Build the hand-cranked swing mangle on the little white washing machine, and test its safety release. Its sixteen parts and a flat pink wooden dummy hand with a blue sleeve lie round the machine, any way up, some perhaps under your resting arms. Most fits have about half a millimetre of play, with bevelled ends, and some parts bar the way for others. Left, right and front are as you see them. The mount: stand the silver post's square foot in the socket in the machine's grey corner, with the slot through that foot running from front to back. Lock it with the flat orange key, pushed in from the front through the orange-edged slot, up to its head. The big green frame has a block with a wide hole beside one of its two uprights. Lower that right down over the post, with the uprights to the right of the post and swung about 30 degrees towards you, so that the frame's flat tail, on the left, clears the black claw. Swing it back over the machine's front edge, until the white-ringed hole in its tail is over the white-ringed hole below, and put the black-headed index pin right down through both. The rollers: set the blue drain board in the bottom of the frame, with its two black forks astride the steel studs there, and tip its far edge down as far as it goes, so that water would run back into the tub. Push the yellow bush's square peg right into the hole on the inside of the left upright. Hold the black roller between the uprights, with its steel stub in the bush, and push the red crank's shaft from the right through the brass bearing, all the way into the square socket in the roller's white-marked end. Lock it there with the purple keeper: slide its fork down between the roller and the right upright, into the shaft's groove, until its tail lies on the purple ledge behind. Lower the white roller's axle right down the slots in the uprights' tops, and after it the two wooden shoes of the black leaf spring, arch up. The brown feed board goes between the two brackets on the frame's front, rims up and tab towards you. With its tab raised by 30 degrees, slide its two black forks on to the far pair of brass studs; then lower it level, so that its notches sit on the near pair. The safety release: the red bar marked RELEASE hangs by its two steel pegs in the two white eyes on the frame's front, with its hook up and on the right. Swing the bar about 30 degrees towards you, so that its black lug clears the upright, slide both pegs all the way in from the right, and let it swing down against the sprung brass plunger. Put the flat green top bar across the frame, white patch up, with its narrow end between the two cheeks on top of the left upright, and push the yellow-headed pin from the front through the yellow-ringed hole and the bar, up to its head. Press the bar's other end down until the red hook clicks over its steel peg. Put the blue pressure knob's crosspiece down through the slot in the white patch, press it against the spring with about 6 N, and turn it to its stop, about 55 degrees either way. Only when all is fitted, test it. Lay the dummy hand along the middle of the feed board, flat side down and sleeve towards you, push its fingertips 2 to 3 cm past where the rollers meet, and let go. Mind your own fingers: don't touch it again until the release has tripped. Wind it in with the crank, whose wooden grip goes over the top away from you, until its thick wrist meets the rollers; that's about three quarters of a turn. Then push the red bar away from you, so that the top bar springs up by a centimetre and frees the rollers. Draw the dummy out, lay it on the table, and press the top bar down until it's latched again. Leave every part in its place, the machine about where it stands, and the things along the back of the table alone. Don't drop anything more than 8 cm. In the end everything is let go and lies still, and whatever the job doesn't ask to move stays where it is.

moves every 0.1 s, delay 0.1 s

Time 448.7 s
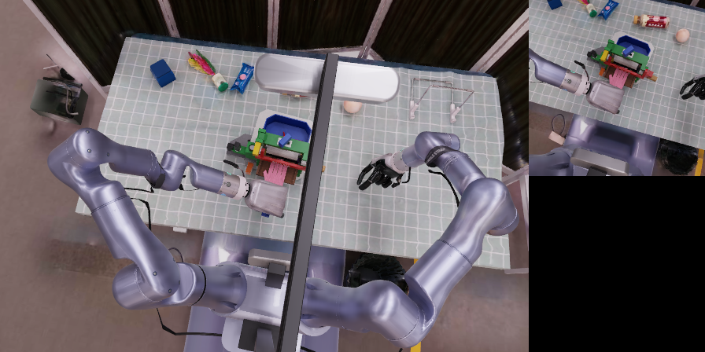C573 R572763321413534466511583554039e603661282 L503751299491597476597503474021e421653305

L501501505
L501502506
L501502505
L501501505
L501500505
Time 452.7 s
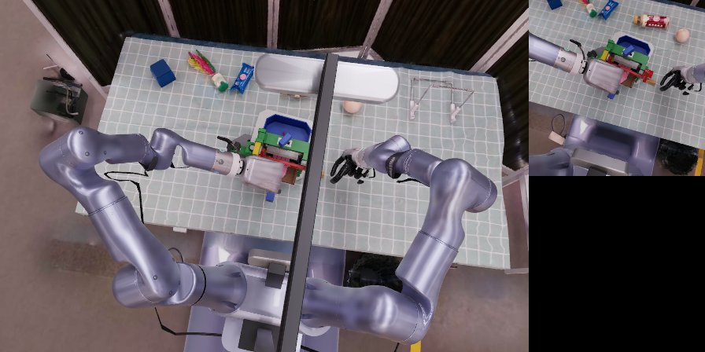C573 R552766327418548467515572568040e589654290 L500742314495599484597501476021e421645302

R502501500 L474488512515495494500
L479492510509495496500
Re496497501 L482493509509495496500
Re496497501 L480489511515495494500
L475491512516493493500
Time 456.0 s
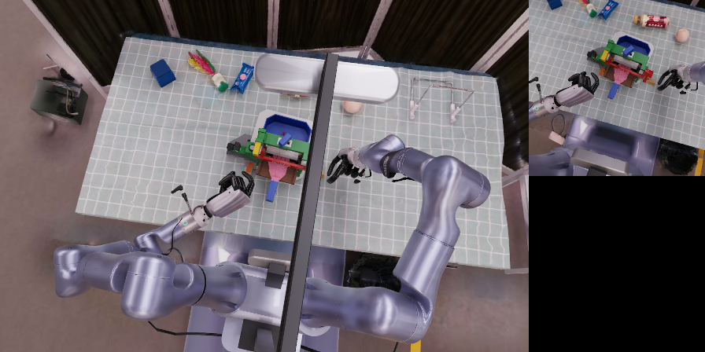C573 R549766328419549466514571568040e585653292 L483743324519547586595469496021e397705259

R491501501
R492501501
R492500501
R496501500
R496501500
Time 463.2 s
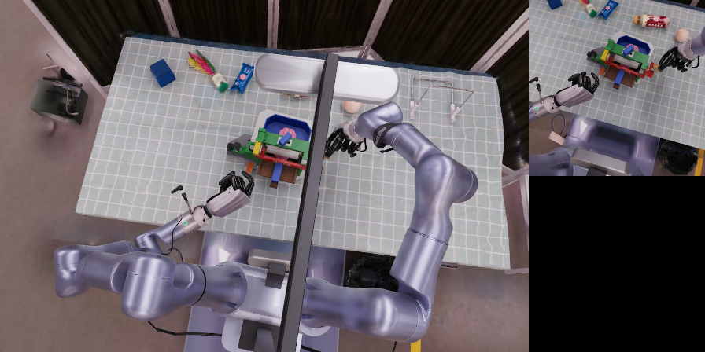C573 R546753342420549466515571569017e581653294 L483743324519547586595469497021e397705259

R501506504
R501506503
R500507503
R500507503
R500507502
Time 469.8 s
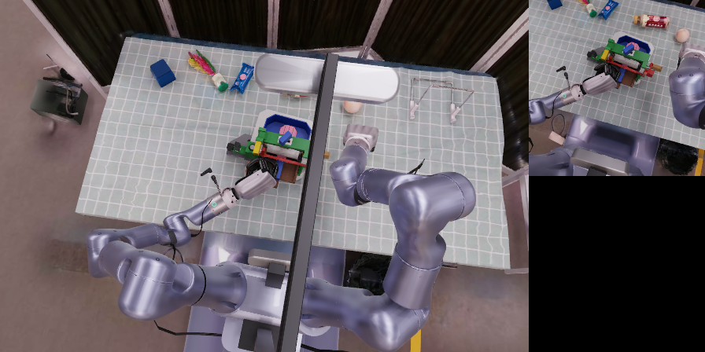C573 R557734333465592483525527593035e562624279 L501748337518547586595470496005e408715270

hold
hold
hold
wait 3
L496497487
L493496475
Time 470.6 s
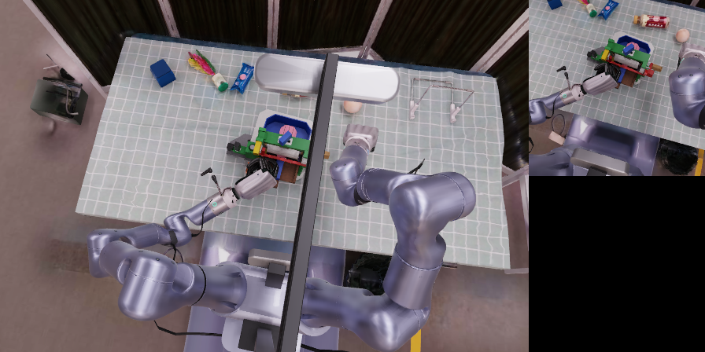C573 R557734333465592483525527593035e562624279 L501747336518547586595469497005e408715269

L496492470498503503539
L499489470496505507539
L506488480496508511519
L511492489494510515505
L514499494495510516500
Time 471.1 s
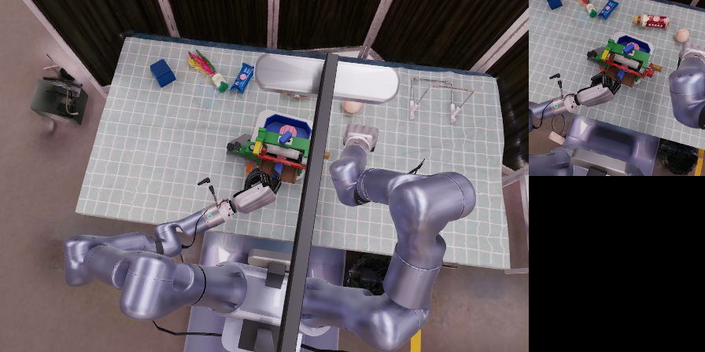C573 R557734333465592483525527593035e562624279 L502740325521552583597478490035e400707266

L514507493495510516500
L512519496495509514500
L510521500496507511500
L506519501498504508500
L503514505499502504500
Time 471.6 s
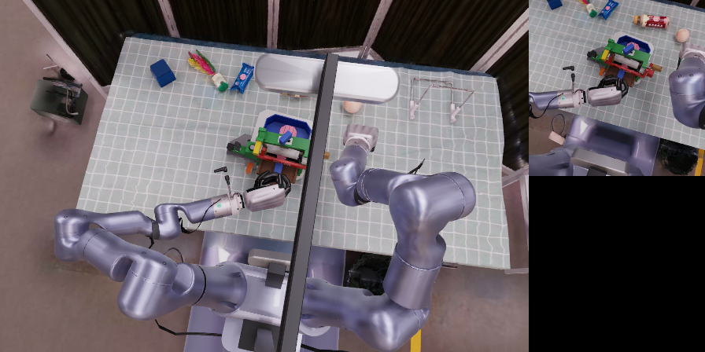C573 R557734333465592483525527593035e562624279 L509745323520563575597497476035e399697278

L502512508
L502510507
L502509504
L501508503
L501507503
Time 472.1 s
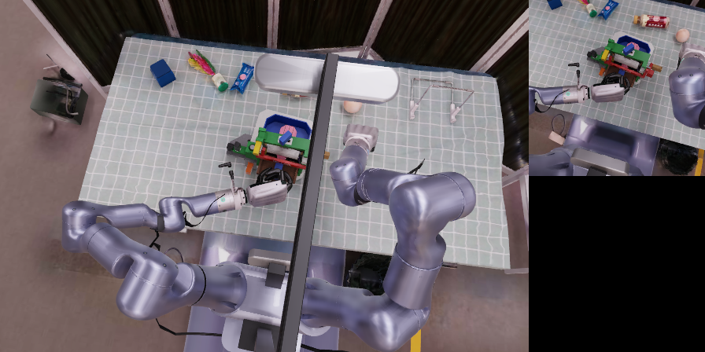C573 R557734333465592483525527593035e562624279 L510749327520563575597499475035e401698282

L501507504
L500508504
L500507502
L500505500
L500503498
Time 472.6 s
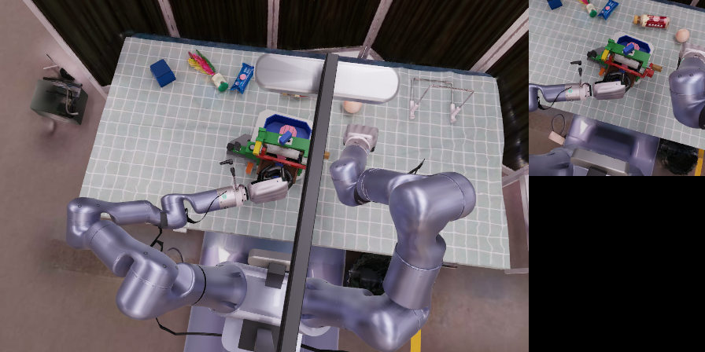C573 R557734333465592483525527593035e562624279 L511751329520564575597499475035e403699284

L499503498500500501462
L499503498500500501462
L499503499500500501485
L499503499500500501485
L499503499500500501485
L499503499
L499503499
L499503499
L499503499
L499503499
L499502499
L499502499
L499502499
L499502499
L499502499
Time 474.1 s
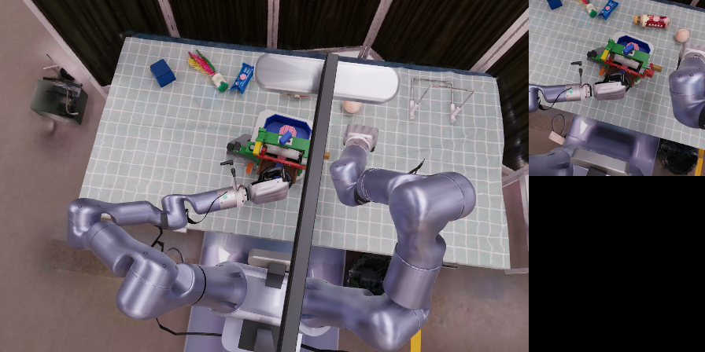C573 R557734333465592483525527593035e562624279 L511751329520563575597499475021e403699283

L499502500
L499502500
L499502500
L499502500
L499502500
L499502500
L499502500
L499502499
L499502499
hold
L499501497
L498501495
L498501494
L498500494
L498500494
L498500493
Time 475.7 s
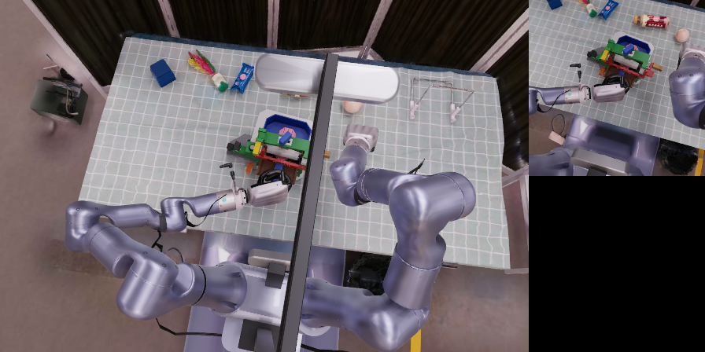C573 R557734333465592483525527593035e562624279 L511751327520563575597499475021e402699282

L499500496
hold
hold
hold
hold
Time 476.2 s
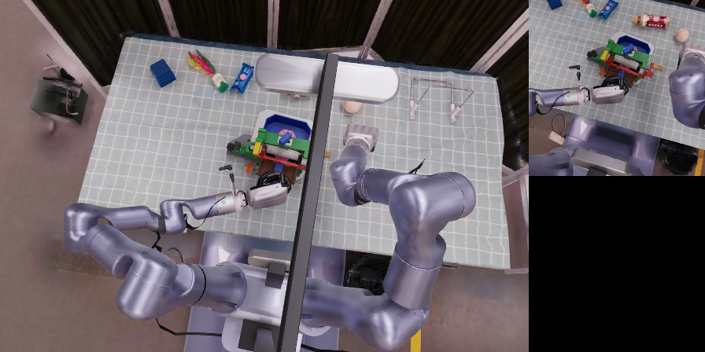C573 R557734333465592483525527593035e562624279 L510751326520564575597499475021e401700280

L497500491
L495500483
L494500479
L494499479
L494499480
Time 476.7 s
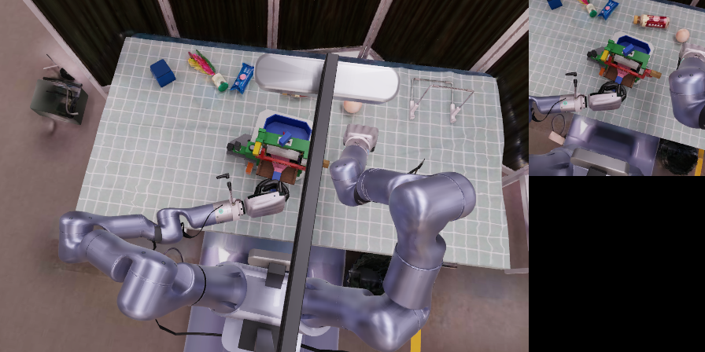C573 R557734333465592483525527593035e562624279 L509751319519564575597500475021e399700276

L495499480
L494499478
L493499476
L493498475
L493498474
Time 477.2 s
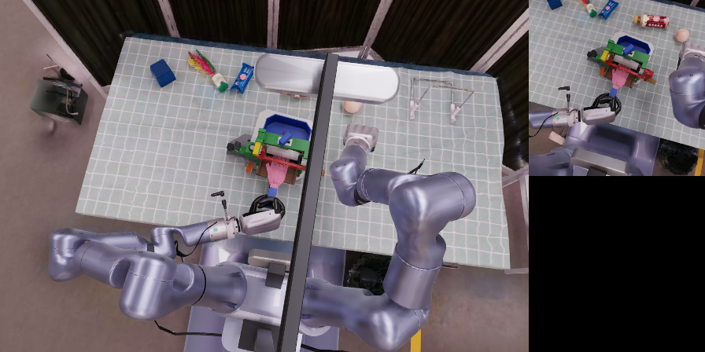C573 R557734333465592483525527593035e562624279 L506751307519564575597500475021e396700266

L492495471
L492491469
L493488474498501500490
L497491488
L499496499
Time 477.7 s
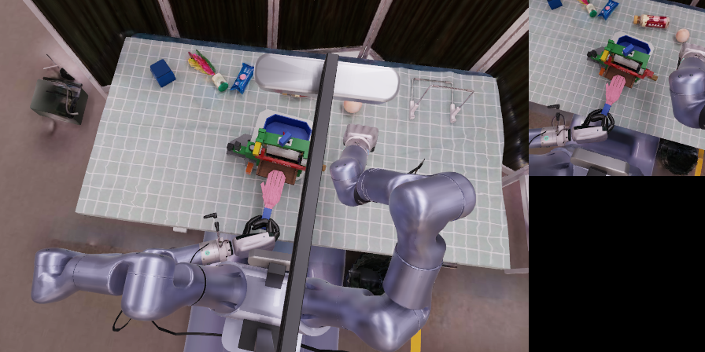C573 R557734333465592483525527593035e562624279 L502749293520565573597500474021e392696256

L500498501
L500498501
L500497501
L500497501
L501497501
L501497501
L501497501
L490490504503496496490
L479483508504492493490
L470488511503488495490
L466495513502486498490
